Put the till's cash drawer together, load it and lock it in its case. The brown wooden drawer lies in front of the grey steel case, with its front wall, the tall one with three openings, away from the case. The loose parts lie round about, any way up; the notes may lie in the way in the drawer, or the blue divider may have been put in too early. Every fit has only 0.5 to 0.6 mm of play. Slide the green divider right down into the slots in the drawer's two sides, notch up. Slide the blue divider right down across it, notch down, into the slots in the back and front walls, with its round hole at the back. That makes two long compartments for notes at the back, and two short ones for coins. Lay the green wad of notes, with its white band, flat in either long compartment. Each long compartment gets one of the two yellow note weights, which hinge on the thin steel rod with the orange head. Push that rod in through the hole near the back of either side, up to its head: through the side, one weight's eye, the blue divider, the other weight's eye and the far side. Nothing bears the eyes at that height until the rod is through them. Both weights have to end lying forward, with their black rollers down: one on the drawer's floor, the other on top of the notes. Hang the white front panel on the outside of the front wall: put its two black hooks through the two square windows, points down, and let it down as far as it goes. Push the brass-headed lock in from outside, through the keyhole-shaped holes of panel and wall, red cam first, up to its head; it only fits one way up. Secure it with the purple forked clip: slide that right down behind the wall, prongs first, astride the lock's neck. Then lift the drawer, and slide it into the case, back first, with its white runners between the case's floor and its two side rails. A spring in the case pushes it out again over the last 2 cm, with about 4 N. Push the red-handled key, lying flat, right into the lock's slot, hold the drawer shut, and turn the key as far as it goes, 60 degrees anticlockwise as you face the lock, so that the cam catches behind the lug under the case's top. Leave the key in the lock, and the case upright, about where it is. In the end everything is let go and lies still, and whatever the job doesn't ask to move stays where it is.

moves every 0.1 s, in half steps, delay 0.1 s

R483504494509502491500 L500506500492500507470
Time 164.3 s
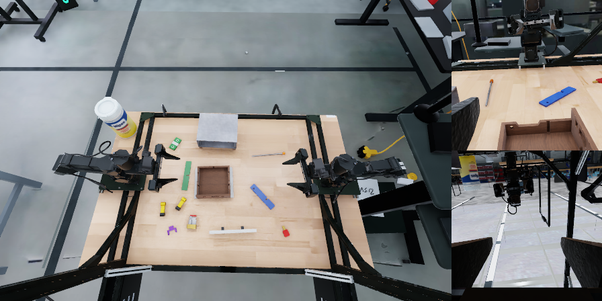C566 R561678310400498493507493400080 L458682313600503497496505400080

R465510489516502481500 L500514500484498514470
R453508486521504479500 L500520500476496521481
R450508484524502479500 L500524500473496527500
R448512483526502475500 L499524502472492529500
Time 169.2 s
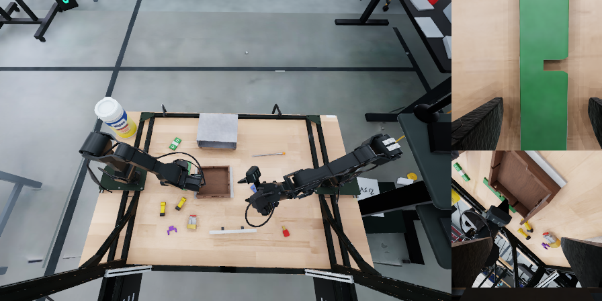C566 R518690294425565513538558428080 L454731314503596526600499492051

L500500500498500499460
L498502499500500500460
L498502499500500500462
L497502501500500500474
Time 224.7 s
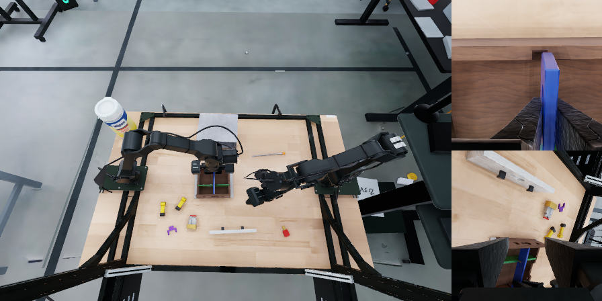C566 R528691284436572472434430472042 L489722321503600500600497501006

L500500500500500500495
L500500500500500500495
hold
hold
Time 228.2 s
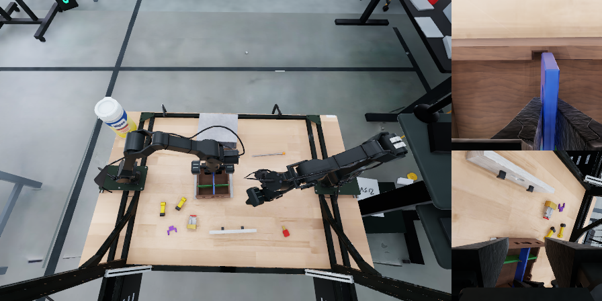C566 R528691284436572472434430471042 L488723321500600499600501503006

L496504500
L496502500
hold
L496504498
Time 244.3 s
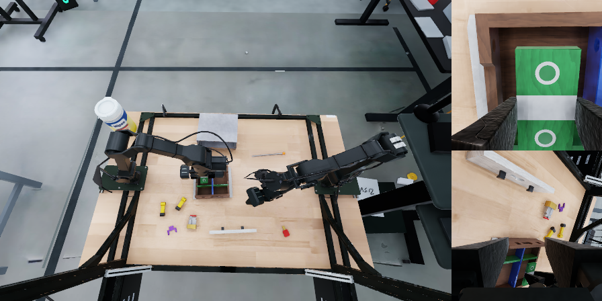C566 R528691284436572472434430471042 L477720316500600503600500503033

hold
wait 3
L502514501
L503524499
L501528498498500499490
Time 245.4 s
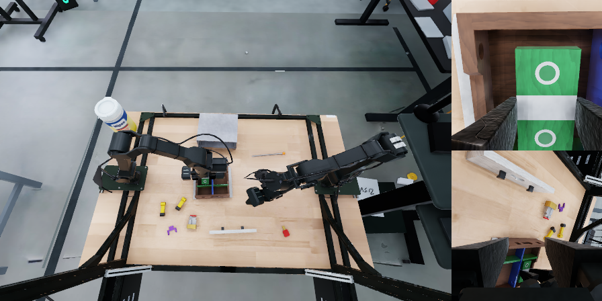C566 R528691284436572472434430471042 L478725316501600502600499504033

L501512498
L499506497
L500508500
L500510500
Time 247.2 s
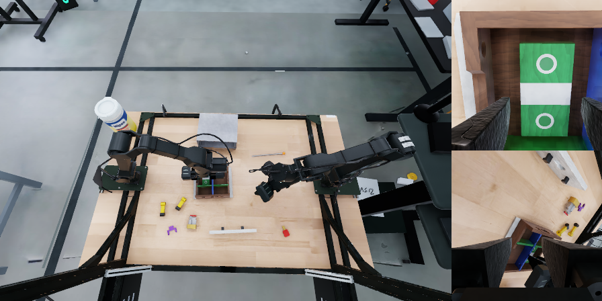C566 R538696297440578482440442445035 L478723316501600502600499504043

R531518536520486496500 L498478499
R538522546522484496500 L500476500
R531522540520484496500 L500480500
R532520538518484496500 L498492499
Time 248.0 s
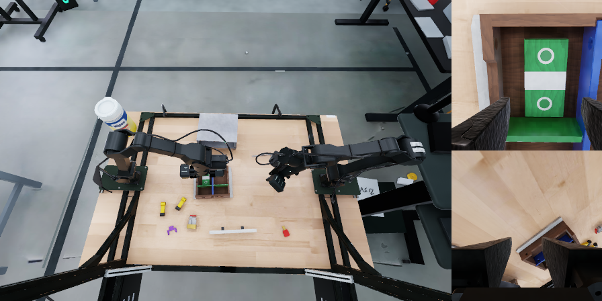C566 R550703314447584492454463419035 L478718316501600502600499504043

R538524544516482495500
R537522543515480496500
R541524547515478496500
R539524547516480495500
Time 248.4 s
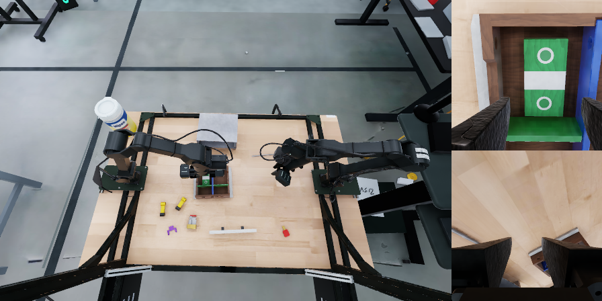C566 R558707323450587494465474410035 L478718316501600502600499504043

R539524547515480496500
R541524547514478498500
R541526547513478497500
R541524547513478497500
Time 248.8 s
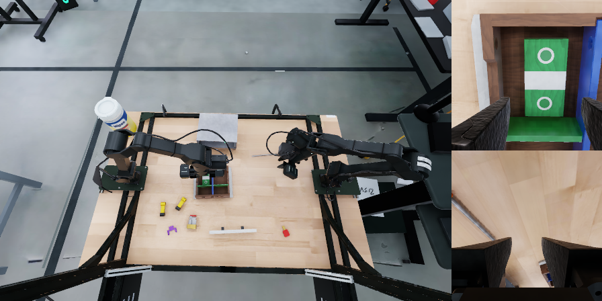C566 R565712332453588496479484404035 L478718316501600502600499504043

R542526550513476497500
R542526550514476498500
R538524544512480499500
R533520537509484500500
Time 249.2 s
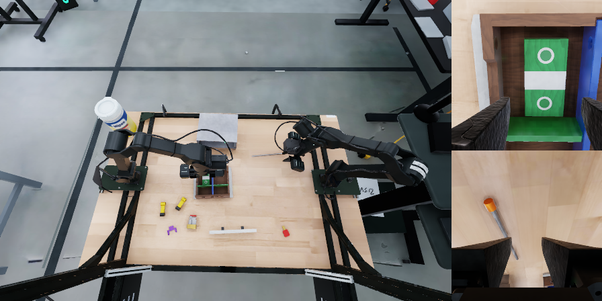C566 R573716342454589496494493400035 L478718316501600502600499504043

R528514530508486502500
R522514522506488501500
R514510516504492500500
R512508513503494499500
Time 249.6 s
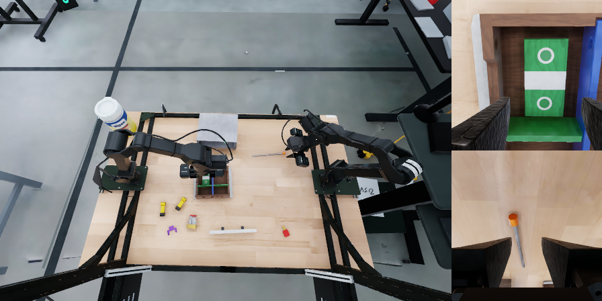C566 R578719348454589497503498400035 L478718316501600502600499504043

R510506512
R510506512502496501500
R506504510502496501500
R506504510503496499500
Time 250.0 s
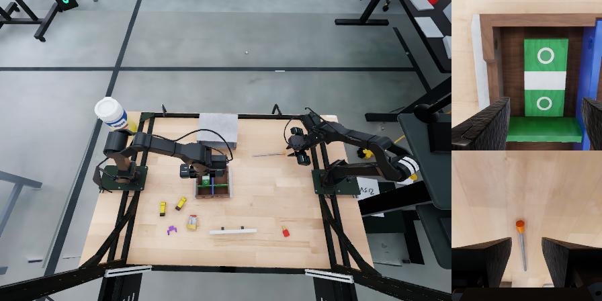C566 R580720350454589497506499400035 L478718316501600502600499504043

R507504508503496499500
R505504507
R505504507502496501500
R504502504
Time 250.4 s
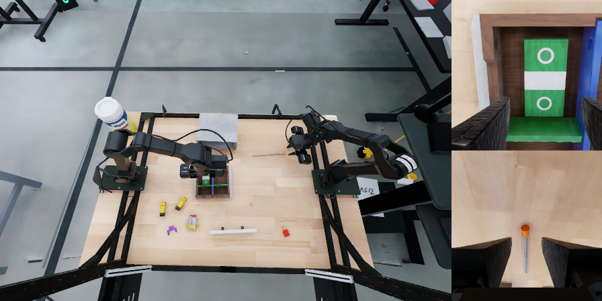C566 R581721351454589497508501400035 L478718316501600502600499504043

hold
hold
hold
hold
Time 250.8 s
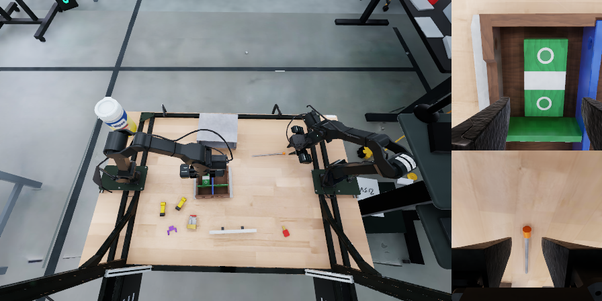C566 R581721352454589497509501400035 L478718316501600502600499504043

R492514498
R485526495500502500500
R484526496
R488522501
R489520499
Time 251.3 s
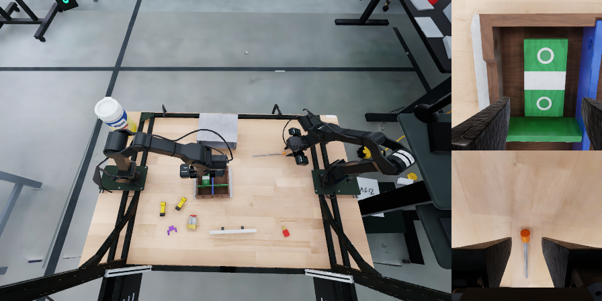C566 R579725351453588497508501400035 L478718316501600502600499504043

R491520500
R494512499
R497504501
R500500500500500500465
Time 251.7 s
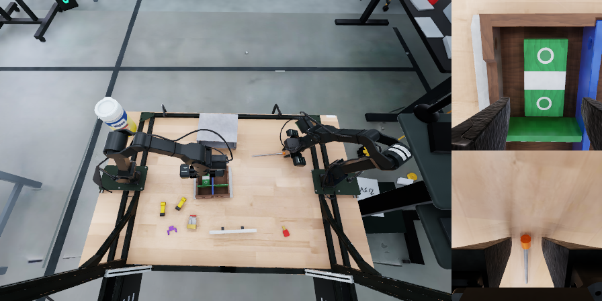C566 R577728351453588497509501400035 L478718316501600502600499504043

R500500500500500500465
R500500500500500500478
R502500501500500500489
R500500500500500500489
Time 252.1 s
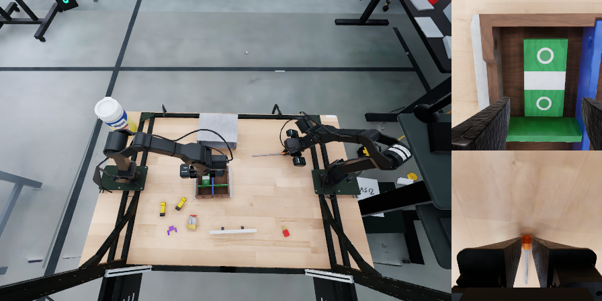C566 R577728351454589497508501400011 L478718316501600502600499504043

R500500500500500500489
R500482500
R500464500
R500458500
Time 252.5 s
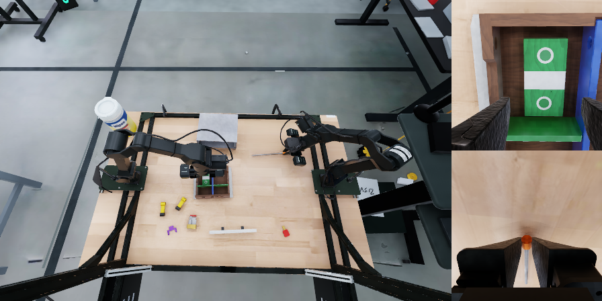C566 R577726351454588497508501400011 L478718316501600502600499504043

R501462498
R500478500
R500494500
hold
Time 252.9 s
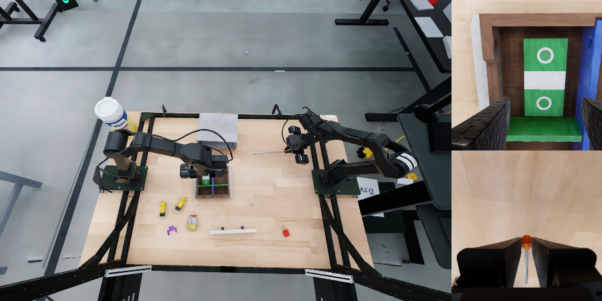C566 R577720351454589497508501400011 L478718316501600502600499504043

hold
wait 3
R482502487 L486490484504508500495
R463504475499502502490 L472482466507518499495
R449506463 L461474453512524499500
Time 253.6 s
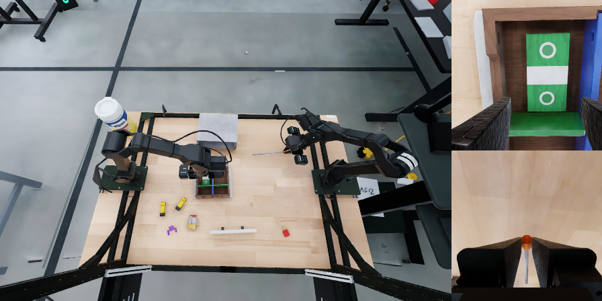C566 R575720349454588497509501400011 L477716314502600504600498500040

R445506459501504503490 L455474451512526499500
R452504462 L462478461509522500500
R451506464 L463488462509520500500
R446506460499502502490 L462496456510522498500
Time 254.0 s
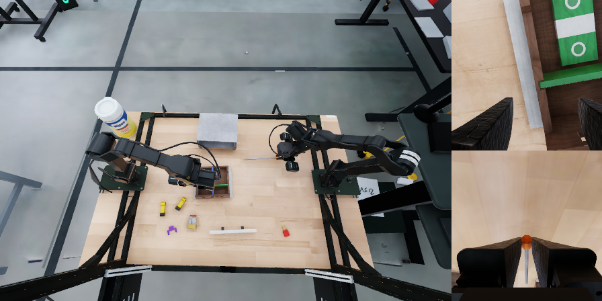C566 R565722342452588498507501400011 L468712305503599510599499483039

R447504462 L463500457510522498500
R454504468 L465514458510522498500
R455504469499502502490 L462526454511524496500
R462504472 L465530458511522496500
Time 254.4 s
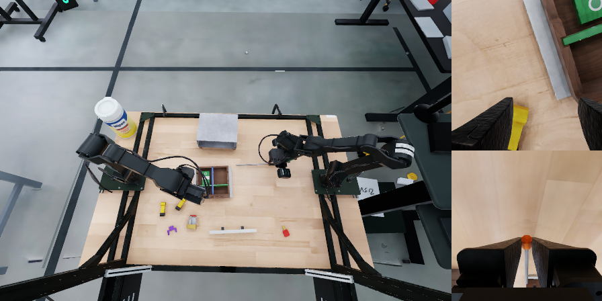C566 R555723335452588498506501400011 L461713296506598516595499468039

R472504479 L472528466508518497500
R479502485 L476526472506516496500
R483500489 L479522476504514497500
R488502492 L485520481504510497500
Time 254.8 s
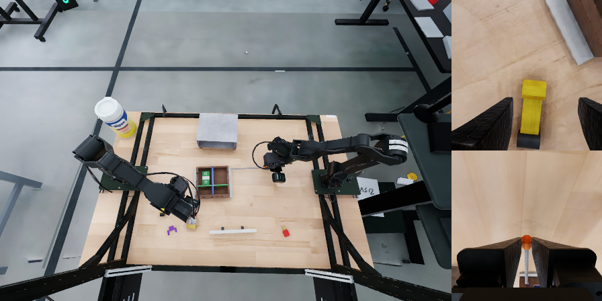C566 R550724331451587498505501400011 L455718289511597520589499455039

R491500496 L491514487504506497500
R495500497 L492512489503506499500
L491510491
L494508490503504499500
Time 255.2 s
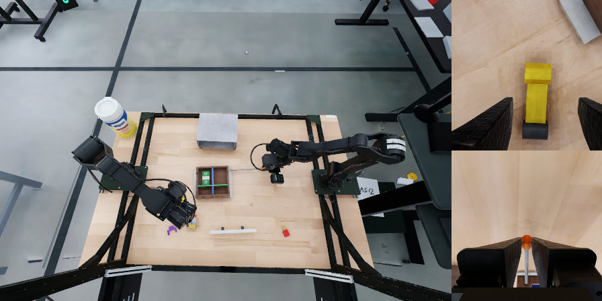C566 R548724330451587498505501400011 L453721287513597521587499451039

L495506493
L495506493503504499500
L496506494
L494508495502504501500
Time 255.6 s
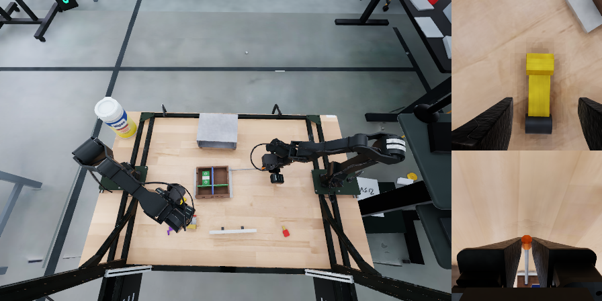C566 R548724330451587498505501400011 L451722285514596522586499449039

L496506496
L497504496
hold
hold
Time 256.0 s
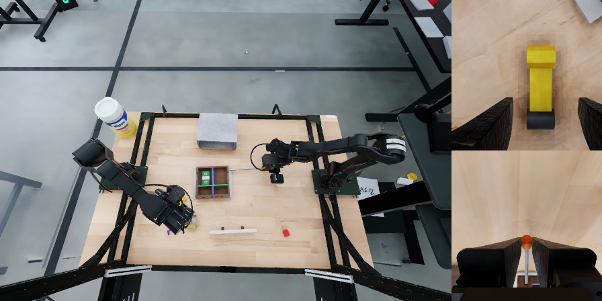C566 R548724330451587498505501400012 L451723284514596523585500448039

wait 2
L501514503
L503526508
L504528506
L503522504
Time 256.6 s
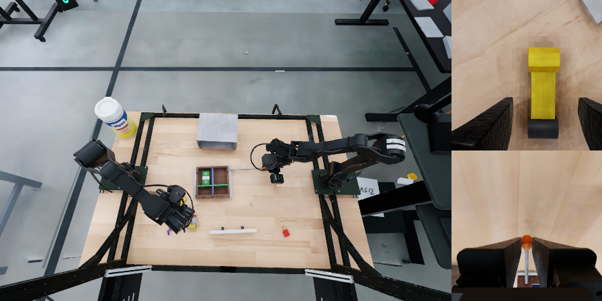C566 R548724330451587498505501400012 L451726285514596523586500448039

L503520504
L504520504
L501512503
hold
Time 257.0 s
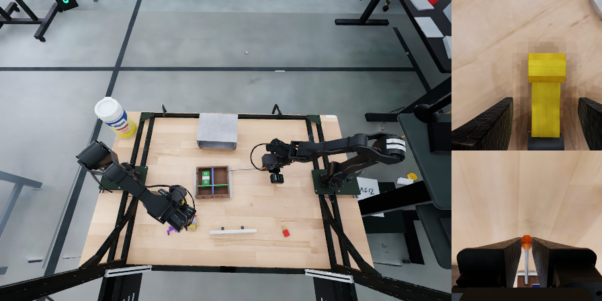C566 R548724330451587498505501400012 L451731286514596523585500448039

L500500500501500498462
L500500500501500498462
L501498498501500498475
L501500498500500500485
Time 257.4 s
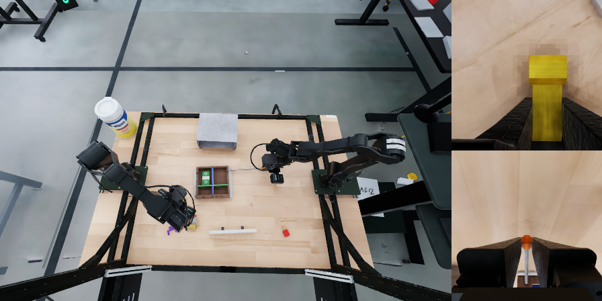C566 R548724330451587498505501400012 L451731286515596523585500448016

L503498499498500499486
L500500500500500500486
L500482500
L500464500
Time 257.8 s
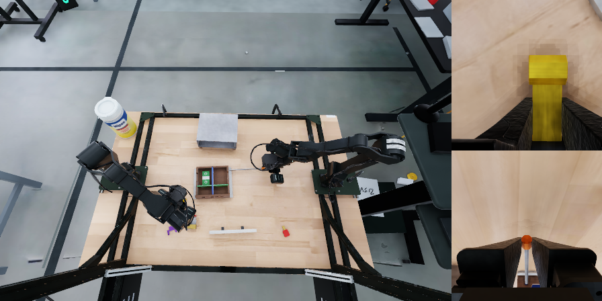C566 R548724330451587498505501400011 L452730286515596523585499448016

L499460502
L499464502
L500478500
L501492498
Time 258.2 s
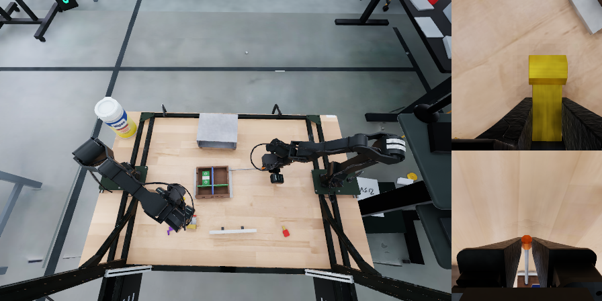C566 R548724330451587498505501400012 L451723286515596523585500448016

L500498500
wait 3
L508474506
L516448513
L536454527495492502490
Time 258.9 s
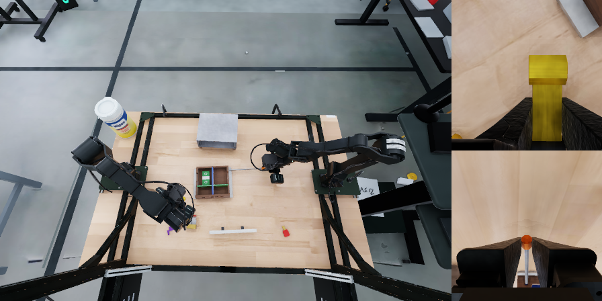C566 R548724330451587498505501400012 L453720287515596523586498448016

L550474538491484504490
L555484538490480506490
L553490538490480506490
L555496541488478505490
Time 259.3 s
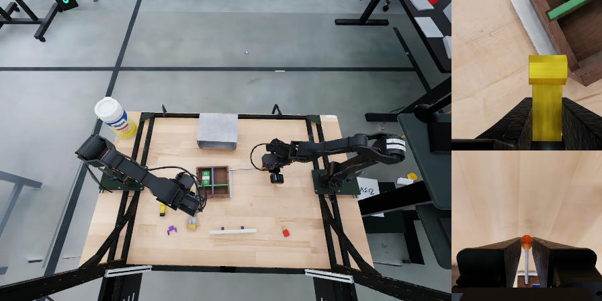C566 R548724330451587498505501400012 L462714294510598519591499458016

L555500541488478505490
L556500539487480504490
L558498540487478504490
L557498542487478504490
